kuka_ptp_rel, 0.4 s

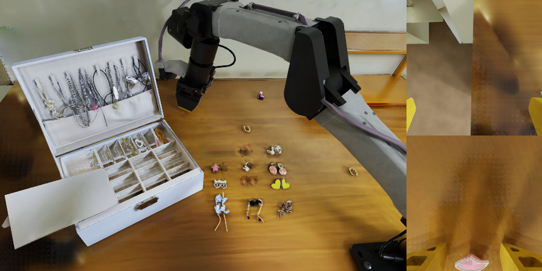R joints 37 158 152 -74 -5 -27, 433 -51 13, 8 18 -98, 90 -43 0, 44. L joints 13 77 98 -84 7 12, 270 445 304, 46 -1 -89, 0 -100 1, 94. Camera -119 -15 453, 69 -10 -71, -9 -99 4

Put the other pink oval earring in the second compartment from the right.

R: PTP_REL {A1 0.06, A2 -0.07, A3 -0.04, A4 -0.05, A5 0.49, A6 -0.26}
R: GRIP(0.0)
